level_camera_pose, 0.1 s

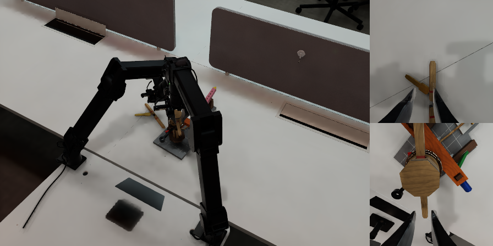R -19 945 865, 0 100 -2, 98 1 19, 22. L -136 1059 1084, -51 82 28, 80 33 49, 27. Camera 1125, 0 74 67, 100 0 0
R495736466500600498598501519022 L466765521449582528580533549027

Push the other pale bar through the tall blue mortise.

L465771522449582526580533550028
